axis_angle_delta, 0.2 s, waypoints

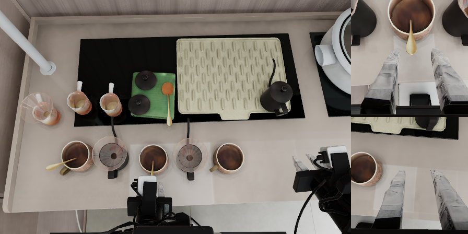R 247 -322 221, 74 7 -67, 10 -100 0, 34. L 183 52 136, 68 1 -74, -1 -100 -2, 37. Camera 154 -1 853, 30 -1 -95, 0 -100 1

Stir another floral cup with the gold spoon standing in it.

right position: 0.0 0.0 0.0; gripper: 3.5
left position: -0.2 0.3 0.1; rotation: -0.82 0.44 0.35 0.9; gripper: 3.9
